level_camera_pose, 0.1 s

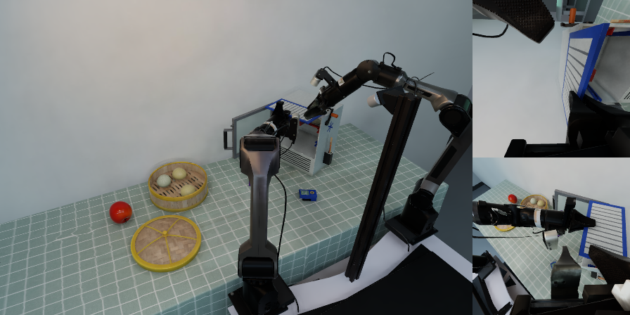R 242 512 990, -65 73 22, 37 5 93, 43. L 186 569 1081, 54 3 84, -1 100 -3, 5. Camera 841, 0 58 82, 100 0 0
R561628497435573522537505593043 L546642520554503584499600497005

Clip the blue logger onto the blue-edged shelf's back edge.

R561623491430568522532501595047 L543640515556500583500600500000
